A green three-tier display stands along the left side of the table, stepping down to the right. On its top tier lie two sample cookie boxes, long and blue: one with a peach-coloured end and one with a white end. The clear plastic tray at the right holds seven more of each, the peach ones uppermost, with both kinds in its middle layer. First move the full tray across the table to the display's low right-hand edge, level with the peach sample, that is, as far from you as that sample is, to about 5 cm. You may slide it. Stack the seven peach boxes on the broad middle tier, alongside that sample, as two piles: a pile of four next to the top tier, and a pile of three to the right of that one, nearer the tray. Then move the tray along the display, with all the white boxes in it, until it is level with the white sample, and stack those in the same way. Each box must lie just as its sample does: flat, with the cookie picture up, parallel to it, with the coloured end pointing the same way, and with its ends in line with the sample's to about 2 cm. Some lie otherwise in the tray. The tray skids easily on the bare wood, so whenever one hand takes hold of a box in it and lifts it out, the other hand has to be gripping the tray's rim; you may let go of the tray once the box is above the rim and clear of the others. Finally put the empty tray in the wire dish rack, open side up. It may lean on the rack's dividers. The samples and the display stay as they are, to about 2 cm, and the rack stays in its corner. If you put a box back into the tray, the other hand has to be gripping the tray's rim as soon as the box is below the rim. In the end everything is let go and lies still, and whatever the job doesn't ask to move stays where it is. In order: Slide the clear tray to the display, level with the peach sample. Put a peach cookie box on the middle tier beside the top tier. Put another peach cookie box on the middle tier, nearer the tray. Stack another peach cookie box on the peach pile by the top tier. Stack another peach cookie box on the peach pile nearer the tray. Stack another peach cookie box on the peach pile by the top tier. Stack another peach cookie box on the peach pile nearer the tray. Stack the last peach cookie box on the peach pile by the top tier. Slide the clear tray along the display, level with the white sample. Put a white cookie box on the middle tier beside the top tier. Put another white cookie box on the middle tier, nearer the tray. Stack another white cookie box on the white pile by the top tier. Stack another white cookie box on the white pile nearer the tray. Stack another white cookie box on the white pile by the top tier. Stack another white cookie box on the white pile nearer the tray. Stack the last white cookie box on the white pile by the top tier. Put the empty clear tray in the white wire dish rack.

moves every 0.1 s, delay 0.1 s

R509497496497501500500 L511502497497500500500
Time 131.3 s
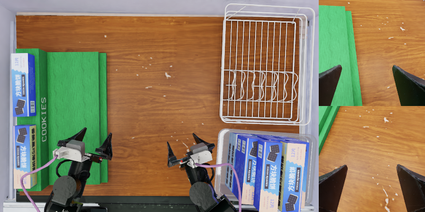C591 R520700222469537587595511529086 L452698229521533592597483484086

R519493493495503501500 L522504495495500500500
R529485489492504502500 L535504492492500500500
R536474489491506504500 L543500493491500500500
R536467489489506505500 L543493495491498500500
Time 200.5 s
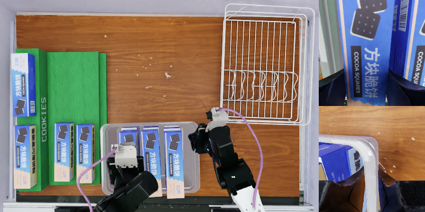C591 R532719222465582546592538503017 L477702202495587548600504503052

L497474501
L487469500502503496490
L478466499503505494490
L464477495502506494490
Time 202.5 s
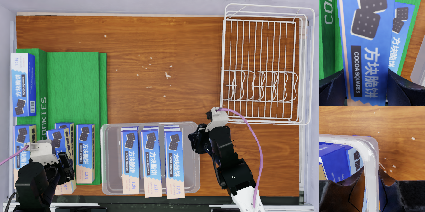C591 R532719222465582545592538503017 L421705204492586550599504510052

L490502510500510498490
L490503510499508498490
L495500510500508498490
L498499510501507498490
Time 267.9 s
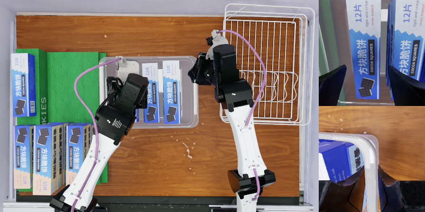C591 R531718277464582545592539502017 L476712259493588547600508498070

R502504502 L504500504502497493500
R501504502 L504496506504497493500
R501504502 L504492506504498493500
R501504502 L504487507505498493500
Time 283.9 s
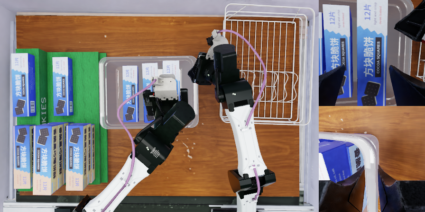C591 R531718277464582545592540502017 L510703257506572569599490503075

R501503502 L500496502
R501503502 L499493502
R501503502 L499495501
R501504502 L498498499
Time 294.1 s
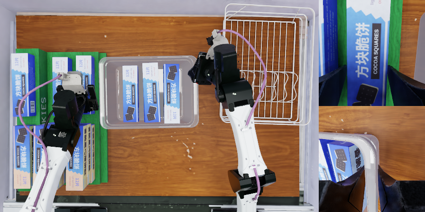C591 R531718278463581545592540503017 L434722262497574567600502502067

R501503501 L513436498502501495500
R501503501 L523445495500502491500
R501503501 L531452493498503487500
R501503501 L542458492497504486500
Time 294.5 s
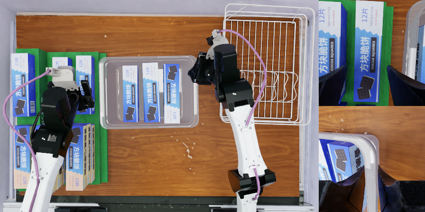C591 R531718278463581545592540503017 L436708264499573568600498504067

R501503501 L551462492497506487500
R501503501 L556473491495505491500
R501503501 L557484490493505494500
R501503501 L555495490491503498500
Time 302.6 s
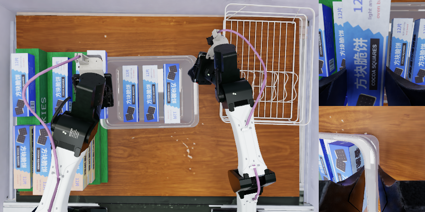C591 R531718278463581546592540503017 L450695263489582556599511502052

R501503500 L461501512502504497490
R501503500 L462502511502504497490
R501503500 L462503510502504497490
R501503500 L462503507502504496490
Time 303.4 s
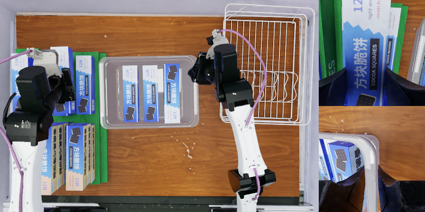C591 R531718278463581546592540503017 L422698266492583555600506506052

R501503500 L484503499501505496490
R501503500 L489504499501505497490
R501503500 L490505500501505497490
R501503500 L491504501502505497490
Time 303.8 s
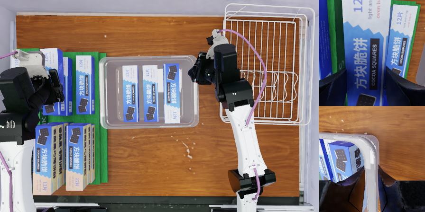C591 R531718278463581546592540503017 L416701265494584554600504505052

R501503500 L492502502502504497490
R501503500 L497503502502504498490
R501503500 L502503502502504498490
R501503500 L505505502502504498490
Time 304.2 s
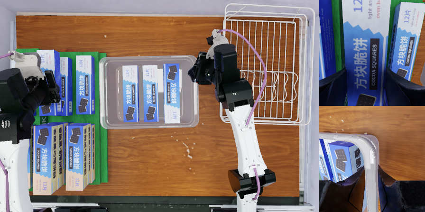C591 R531718278463581546592540503017 L413703265494584554600504505052

R501503500 L505506501502504498490
R501503500 L505505502502504498490
R501503500 L504503503503504498490
R501503500 L504499504503503498490
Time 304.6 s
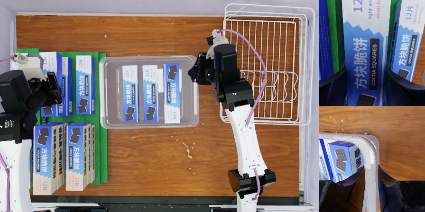C591 R531718278463581546592540503017 L413706264495585553600503505052

R501503500 L504497504503503498490
R501503500 L504495504503503498490
R501503500 L504496504502503498490
R501503500 L504497503502503498490
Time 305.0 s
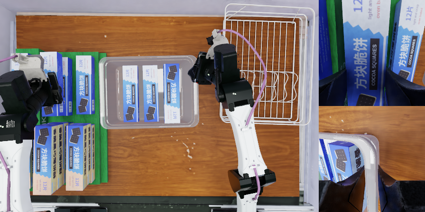C591 R531718278463581546592540503017 L413706264495584554600503505052

R501503500 L503497502502503498490
R501503500 L502498502
R501503500 L501498501
R501503500
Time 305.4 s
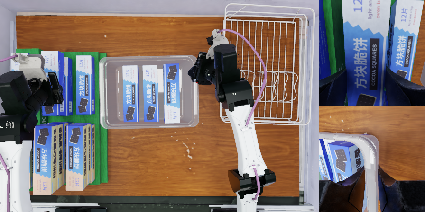C591 R531718278463581546592540503017 L415705265498583556600501502052

R501503500
R501503500 L498502499
R501503500 L498502499
R501503500 L499502500
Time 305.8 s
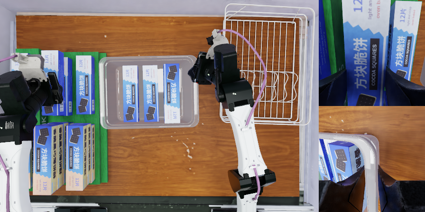C591 R531718278463581546592540503017 L414705265498583556600501502052

R501503500
R501503500
R501503500
R501503500 L500506501499499501490
R501503500 L500513501
R501503500 L500518500
R501503500 L500523499
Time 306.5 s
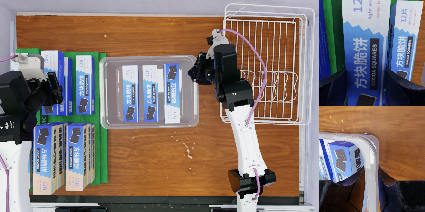C591 R531718278463581546592540503017 L414707265498583555600501502052

R501503500 L500519499
R501503499 L500512501
R501503499 L499505502502498502517
R501503499 L499500502502499502517
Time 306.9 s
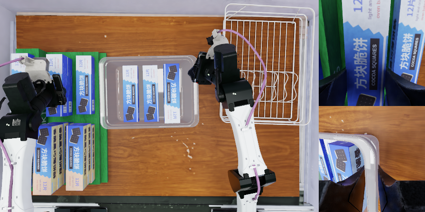C591 R531718278463581546592540503017 L414713263498584554600501502052

R501503500 L499497502502498502516
R501503500 L499497500
R501503499 L500501498
R501503499 L500505497
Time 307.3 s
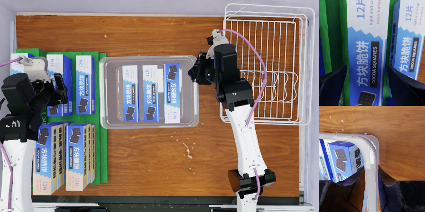C591 R531718278463581546592540503017 L414711265498582557600501502067

R501503499 L500507496
R501503499 L501495494
R501503499 L502484492
R501503499 L505470492
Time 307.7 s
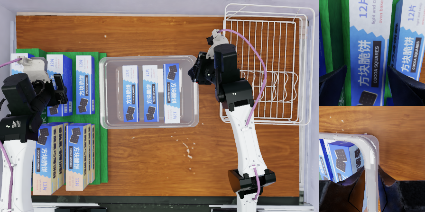C591 R531718278463581546592540503017 L413712264496583556600503503067

R501503499 L507456493
R501503499 L520457498499502502500
R501503499 L534468499496503504500
R501503499 L547485497492505505500
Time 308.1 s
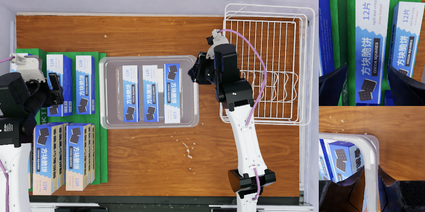C591 R531718278463581546592540503017 L415699265494582558600505504067

R501503499 L552499497489506505500
R501503499 L549513498487506504500
R501503499 L543522500486506504500
R501503499 L542522499488505503500
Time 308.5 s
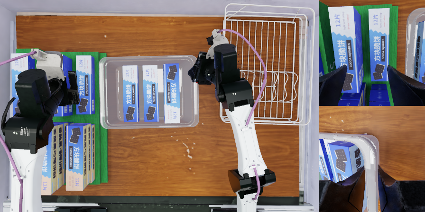C591 R531718278463581546592540503017 L432694266496583556599509494067

R501503499 L543517500492504503500
R501503499 L545513498495501503500
R501503499 L546511498498498504500
R501503499 L545513497499495505500
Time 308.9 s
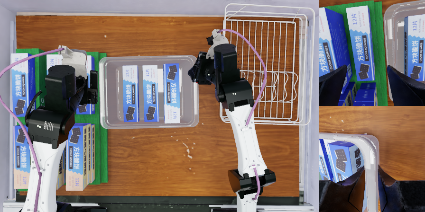C591 R531718278463581546592540503017 L446694265496584554599511489067

R501503499 L544516497500493506500
R501503499 L543519498501491506500
R501503499 L542522500502489506500
R501503499 L540526503501489504500
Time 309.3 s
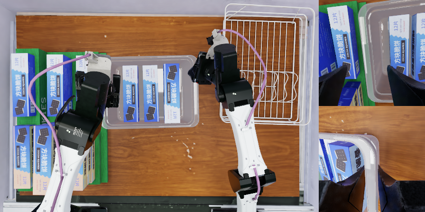C591 R531718278463581546592540503017 L460695263491582556598516493067

R501503499 L539528506501489502500
R501503499 L535534509498491498500
R501504499 L531540508496492495500
R501504499 L523548506493495492500
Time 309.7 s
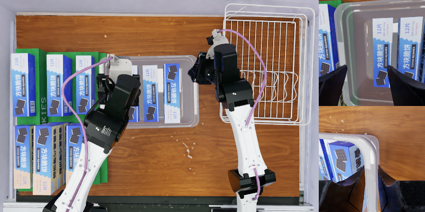C591 R531718278463581546592540503017 L472701264488581557599514500067

R501503499 L517551503491497491500
R501503499 L514544502493499492500
R501503499 L509543502493500493500
R501503499 L505542501494500494500
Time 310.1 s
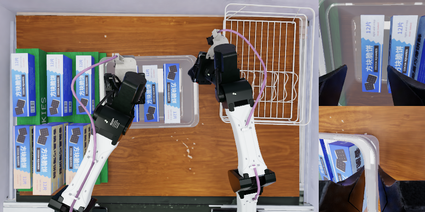C591 R531718278463581546592540503017 L475710264492585553600508502067

R501503499 L502539501495500495500
R501503499 L499534501496500495500
R501503499 L500521503498500496500
R501503499 L501513503499500496500
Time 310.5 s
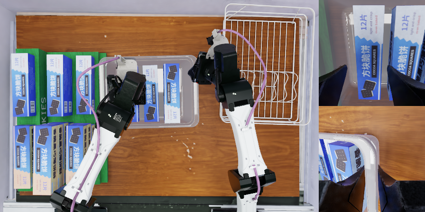C591 R531718278463581546592540503017 L475721263495588548600506501067

R501503499 L501508503500500497500
R501503499 L500510500
R501503499 L498512497
R501503499 L498509497
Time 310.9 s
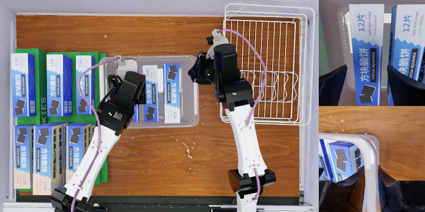C591 R531718278463581546592540503017 L475724263496588547600505500067

R501503499 L498504499
R501503499 L499496502502499497500
R501503499 L500492503503499497500
R501503499 L499491503502499497500
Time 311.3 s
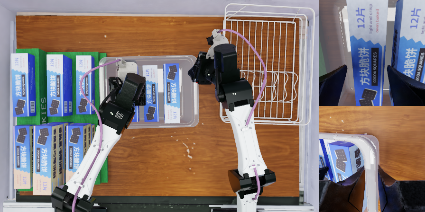C591 R531718278463581546592540503017 L475727262496588547600504500067

R501503499 L499493502
R501503499 L499495502
R501503499 L498496501
R501503499 L499496501
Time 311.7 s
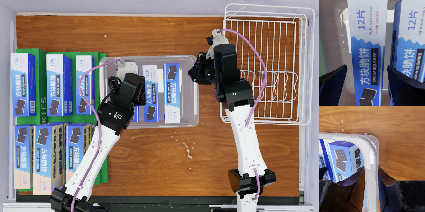C591 R531718278463581546592540503017 L475726262497588548600503501067

R501503499 L500496500
R501503499 L501497500
R501503499 L501498500
R501503499
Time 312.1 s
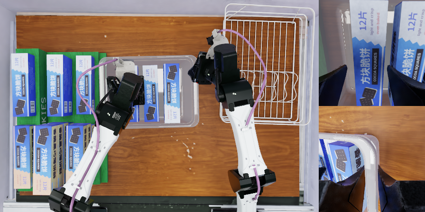C591 R531718278463581546592540503017 L475725262498588548600502501067

R501503499
R501503499
R501503499 L502508499
R501503499 L505517499
R501503499 L504526497
R501503499 L502534494
R501503499 L501534492
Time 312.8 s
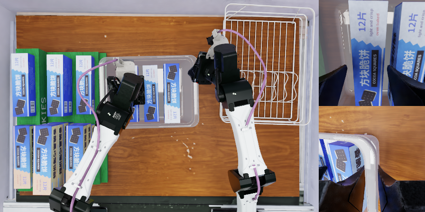C591 R531718278463581546592540503017 L475730262497588548600502502067

R501503499 L501526494
R501503499 L503513499502500500460
R501503499 L503507501503500500460
R501503499 L503503501502500501460
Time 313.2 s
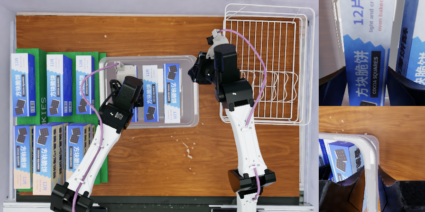C591 R531718278463581546592540503017 L474735260497588546600502502052

R501503499 L503503500502500501460
R501503499 L503503500502500501460
R501503499 L503503500502500501460
R501503499 L501492498
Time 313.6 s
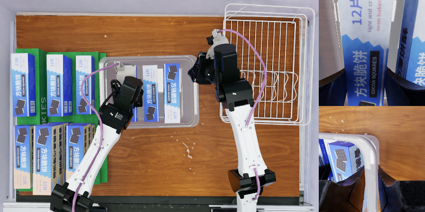C591 R531718278463581546592540503017 L474735260497588547600502502051

R501503499 L501481496
R501503499 L499467494
R501503499 L497454493
R501503499 L494444494500499501490
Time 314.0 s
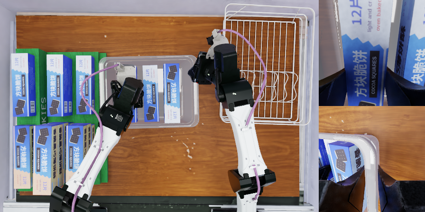C591 R531718278463581546592540503017 L474732259497588547600502502052

R501503499 L494439496
R501503499 L491441495499498501490
R501503499 L487446492498498502490
R501503499 L483451492497498501490
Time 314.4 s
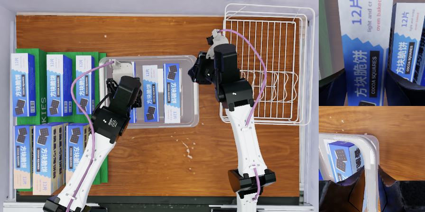C591 R531718278463581546592540503017 L475714261498586551600500503052

R501503499 L480453494497498501490
R501503499 L477455499498499499490
R501503499 L472458505498500497490
R501503499 L464474507497502497490
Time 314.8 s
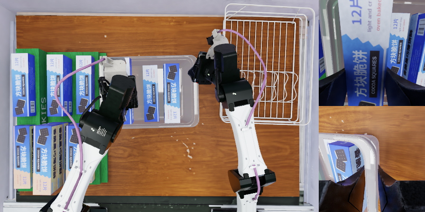C591 R531718278463581546592540503017 L471695262500583556600496505052

R501503499 L459491507495504498490
R501503499 L455513503492506502490
R501503499 L454518501491506504490
R501503499 L455519502492506505490
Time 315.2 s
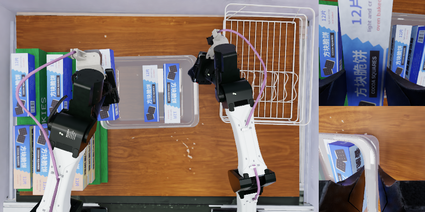C591 R531718278463581546592540503017 L458690266501583556600495506051

R501503499 L455517503493505506490
R501503499 L455520503493505506490
R501503499 L457523503492504505490
R501503499 L468523501492504504490
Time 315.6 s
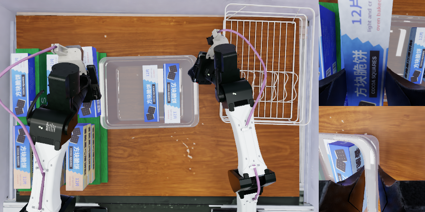C591 R531718278463581546592540503017 L444691268497584554600500506052

R501503499 L475526501492504502490
R501503499 L482531501492505501490
R501503499 L485535501492505500490
R501503499 L487534502493505500490
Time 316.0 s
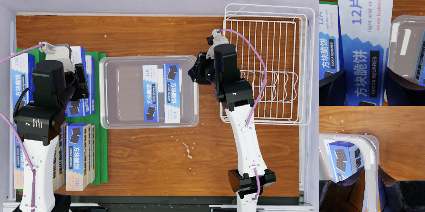C591 R531718278463581546592540503017 L438695267496586551600502505052

R501503499 L489524504496503500490
R501503499 L492517505499503500490
R501503499 L496516504499503499490
R501503499 L498516501499503499490
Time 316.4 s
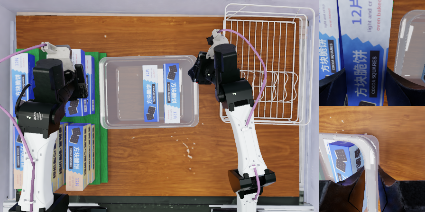C591 R531718278463581546592540503017 L435701267495588548600503504052

R501503499 L498511500
R501503499 L497507501502502499490
R501503499 L497501501503502499490
R501503499 L497495502503502499490
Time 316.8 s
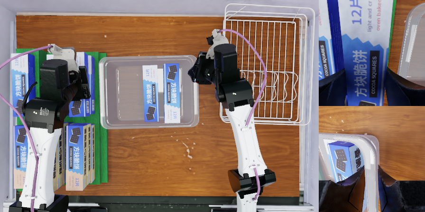C591 R531718278463581546592540503017 L435707266495589545600503504052

R501503499 L497492503503502499490
R501503499 L497493503503502499490
R501503499 L497494502502502499490
R501503499 L497494502502502499490
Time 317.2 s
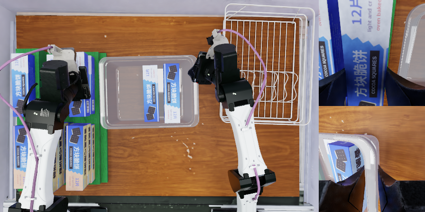C591 R531718278463581546592540503017 L435706267495588547600503504052

R501503499 L497495501
R501503499 L497495500
R501503499 L497495500
R501503499 L499497500
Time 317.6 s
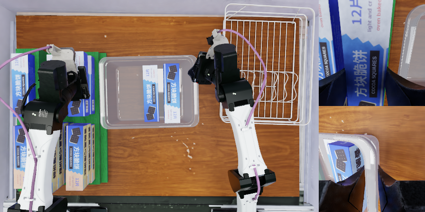C591 R531718278463581546592540503017 L435705267497588548600502503052

R501503499
R501503499 L501502500
R501503499 L501503500
R501503499 L501503500
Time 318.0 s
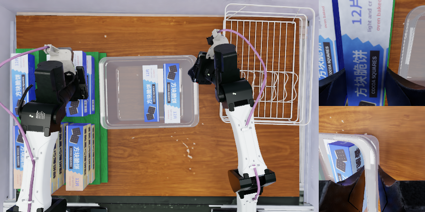C591 R531718278463581546592540503017 L435704267497587549600502502052

R501503499 L501503500
R501503499 L501503500
R501503499 L501503500
R501503499 L501503500
R501503499 L500503500
R501503499 L500509502
R501503499 L500516505
R501503499 L501522504
R501503499 L501525503
R501503499 L500523501
R501503499 L500516501
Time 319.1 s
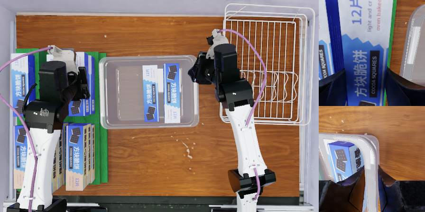C591 R531718278463581546592540503017 L435711266497588546600502502052

R501503499 L500506503502499500517
R501503499 L500499504503499500517
R501503499 L500495504503499500516
R501503499 L499496502
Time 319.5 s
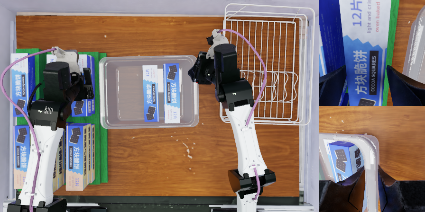C591 R531718278463581546592540503017 L435714267497588547600502502067

R501503499 L499497499
R501503499 L499497498
R501503499 L499497498
R501503499 L499488495
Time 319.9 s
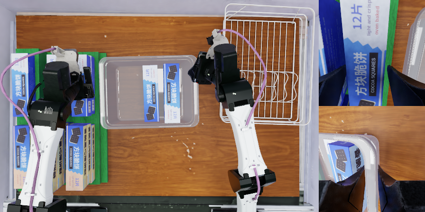C591 R531718278463581546592540503017 L435713268497587548600502502067

R501503499 L499479492
R501503499 L501469491
R501503499 L502458491
R501503499 L513459498
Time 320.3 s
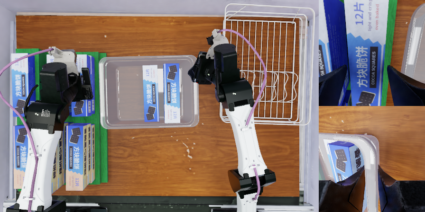C591 R531718278463581546592540503017 L435706267497587550600502502067

R501503499 L523469500499500500500
R501503499 L536488499497500501500
R501503499 L546512498494500502500
R501503499 L548530496491500503500
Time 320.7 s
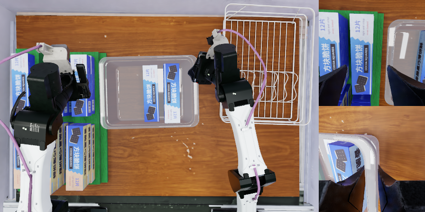C591 R531718278463581546592540503017 L442689269499581558600500501067

R501503499 L546533497492499504500
R501503499 L543527498496497504500
R501503499 L542521500499497503500
R501503499 L542521500501497503500
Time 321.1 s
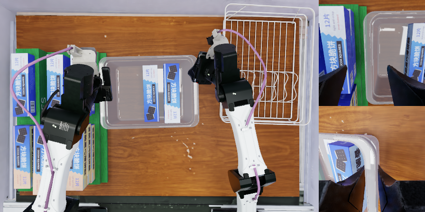C591 R531718278463581546592540503017 L457693266498583556600503500067

R501503499 L543523501502497503500
R501503499 L543527501503496503500
R501503499 L544524501504496503500
R501503499 L544522501505497502500
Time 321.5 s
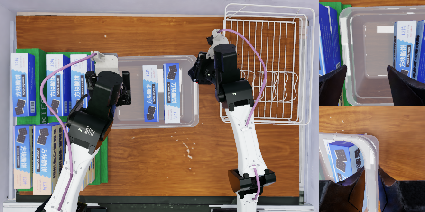C591 R531718278463581546592540503017 L470697264497581558600504500067

R501503499 L543520502507497501500
R501503499 L542522501507497501500
R501503499 L542522500507496501500
R501503499 L543516499508497500500
